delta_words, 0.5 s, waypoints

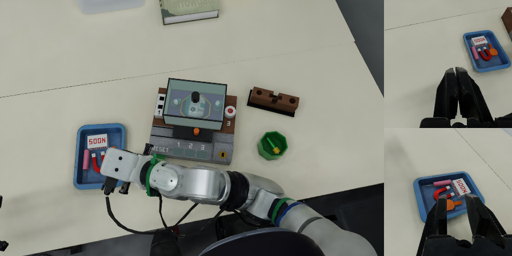R -164 583 146, -79 51 34, 28 -19 94, 19. L -355 534 58, 11 57 82, 99 -1 -13, 0. Camera 686, 0 94 35, 100 0 0

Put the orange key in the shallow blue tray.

R right 21 up 12 away 12 ccw 1 tipleft 3 open 31 L right 0 open 41
